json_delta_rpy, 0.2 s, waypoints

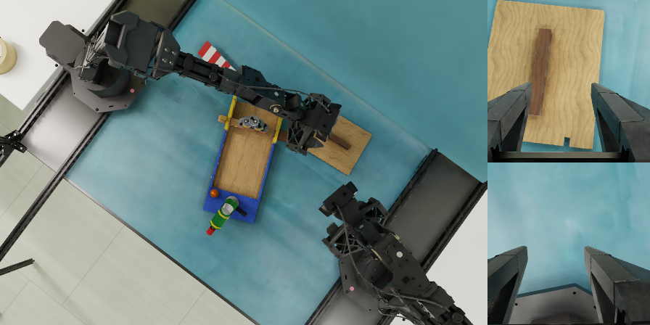R 48 -268 169, 5 20 -98, 97 -24 0, 40. L 202 -122 118, 15 -73 -67, -98 -19 -1, 39. Camera -27 -23 1068, 5 3 -100, 59 -81 0

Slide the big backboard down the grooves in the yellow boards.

{"right": {"position": {"x": -0.2, "y": -0.1, "z": 0.1}, "rotation": {"roll": 0.0, "pitch": 0.0, "yaw": 0.1}, "grip": 0.65}, "left": {"position": {"x": 31.2, "y": -51.8, "z": -23.0}, "rotation": {"roll": 0.9, "pitch": 0.7, "yaw": -3.4}, "grip": 0.65}}
